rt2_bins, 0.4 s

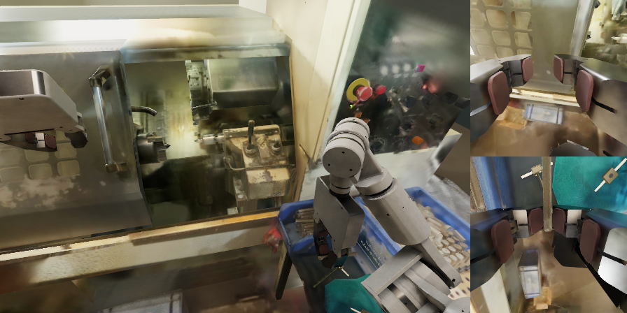R 428 -286 122, -8 -10 -99, -99 -13 9, 20. L 506 409 506, 63 30 -72, 35 -93 -8, 44. Base. Camera 58 1 806, 80 0 -60, 0 -100 0

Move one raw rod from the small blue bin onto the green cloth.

0 113 123 117 128 130 130 206 128 128 128 128 128 128 147 128 128 128
